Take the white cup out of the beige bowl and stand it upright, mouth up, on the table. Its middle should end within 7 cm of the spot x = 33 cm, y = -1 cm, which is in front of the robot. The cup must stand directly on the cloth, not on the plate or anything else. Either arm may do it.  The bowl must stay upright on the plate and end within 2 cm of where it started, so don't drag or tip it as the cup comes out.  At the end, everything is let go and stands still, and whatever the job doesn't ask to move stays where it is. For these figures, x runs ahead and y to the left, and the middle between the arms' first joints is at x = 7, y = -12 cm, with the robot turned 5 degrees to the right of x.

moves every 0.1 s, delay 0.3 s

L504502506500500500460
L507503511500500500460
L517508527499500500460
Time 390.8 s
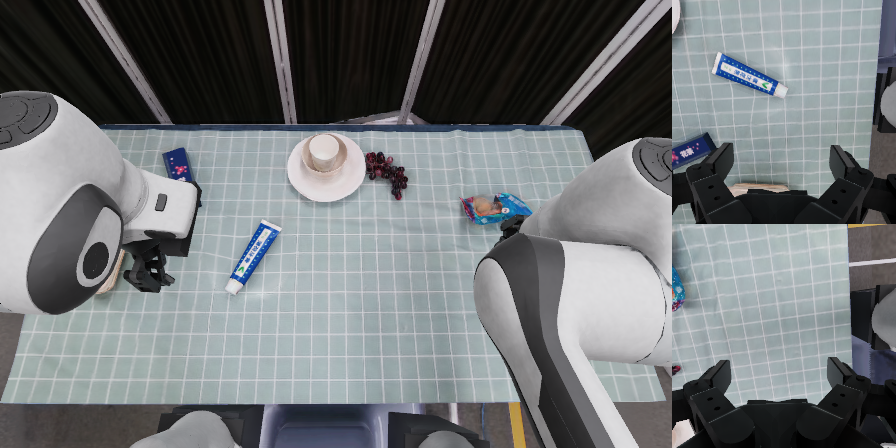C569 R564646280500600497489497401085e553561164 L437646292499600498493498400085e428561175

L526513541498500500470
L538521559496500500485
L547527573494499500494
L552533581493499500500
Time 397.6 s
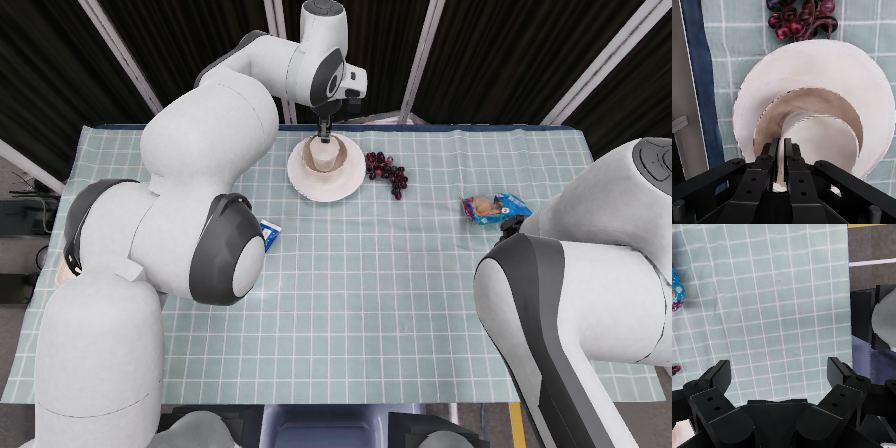C569 R564646280500600497489497401085e553561164 L496699383499600491493491401005e454600282

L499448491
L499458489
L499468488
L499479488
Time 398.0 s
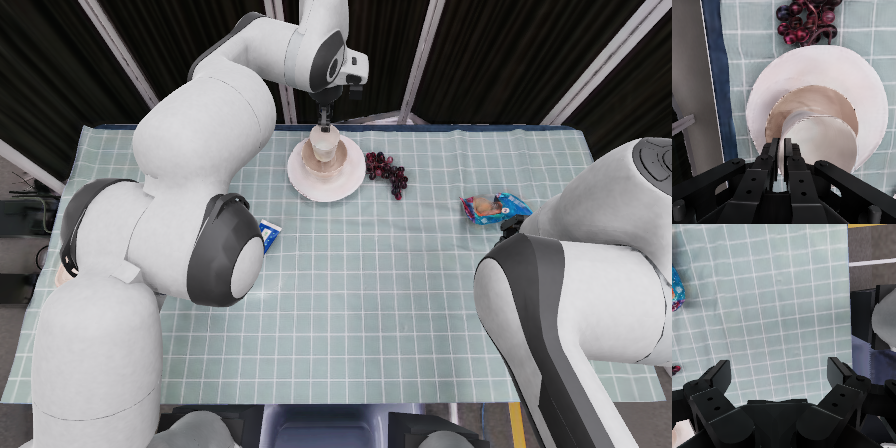C569 R564646280500600497489497401085e553561164 L496690386499600492494492401005e454599282

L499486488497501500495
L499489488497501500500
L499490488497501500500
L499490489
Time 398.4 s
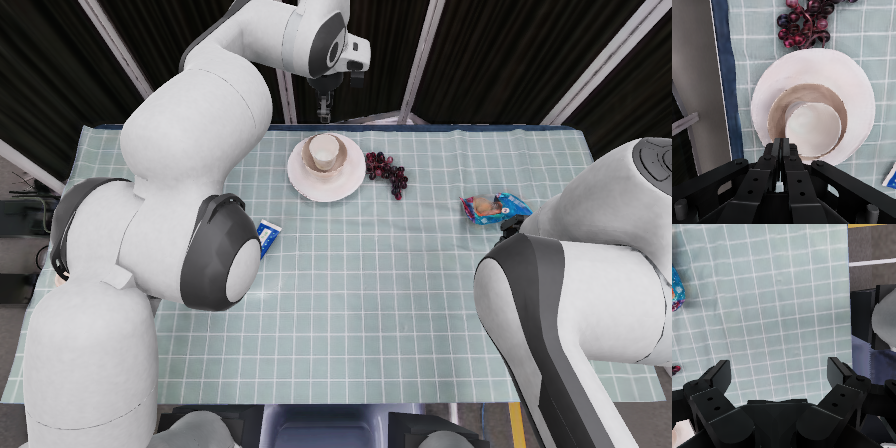C569 R564646280500600497489497401085e553561164 L496682386499600492494492401001e453596281

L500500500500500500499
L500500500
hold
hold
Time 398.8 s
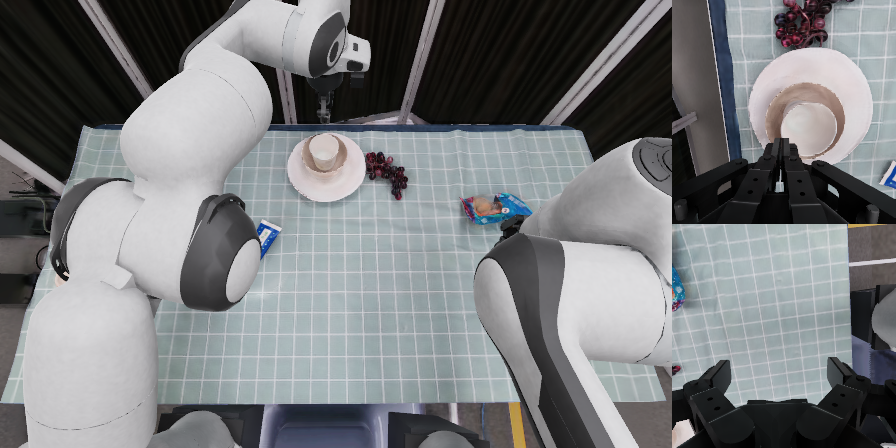C569 R564646280500600497489497401085e553561164 L496682385499600491494491401002e453596281

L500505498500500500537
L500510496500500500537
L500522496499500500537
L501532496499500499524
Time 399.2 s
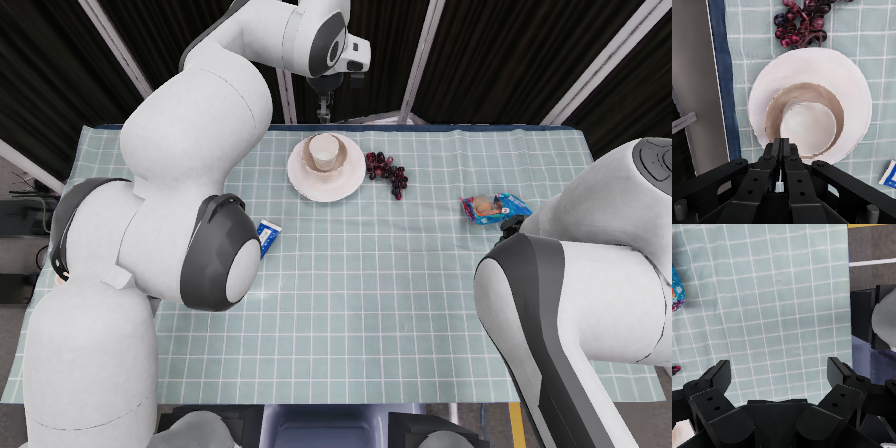C569 R564646280500600497489497401085e553561164 L496682385499600491494491401002e454596281

L501537497499500499511
L501539499
L501533500
L501527500
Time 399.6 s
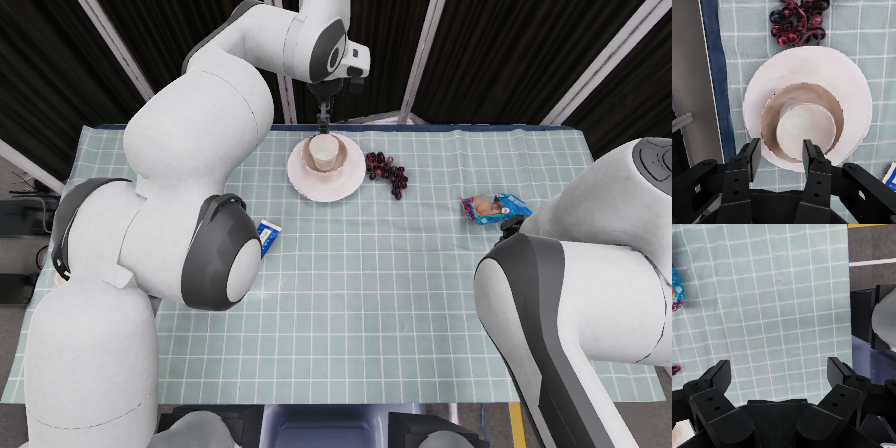C569 R564646280500600497489497401085e553561164 L496687384498599490493490401039e454597281

L500519501
L500515500
L500511500
L499510500
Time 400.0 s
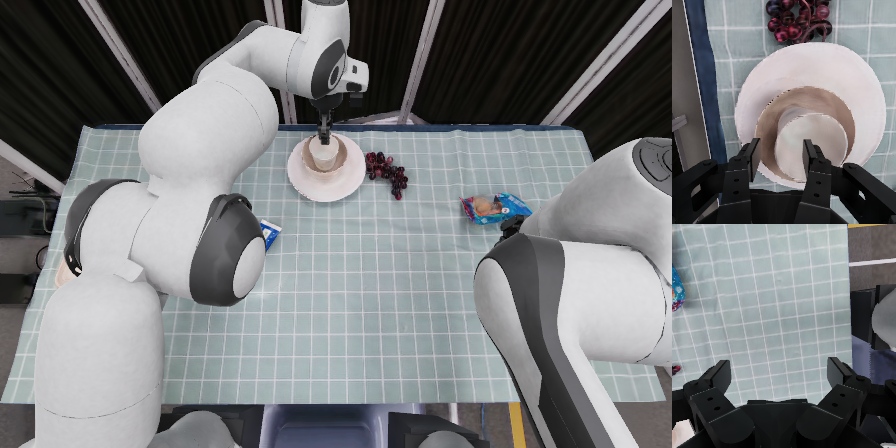C569 R564646280500600497489497401085e553561164 L496696383499599489493489401039e454600282

L499508501501500499461
L499507501501500499461
L500506501501500499462
L500506501501500499478
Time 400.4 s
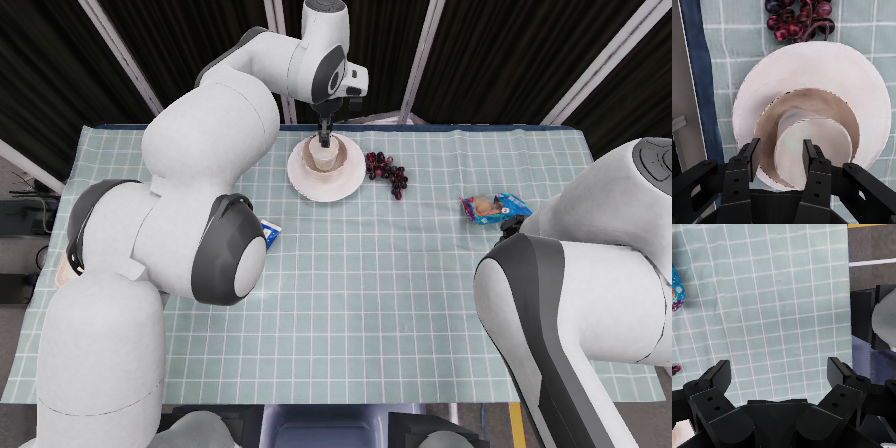C569 R564646280500600497489497401085e553561164 L496698383499599489493489401039e454601283

L500505501500500499494
L499505501
L500505500
L500505500
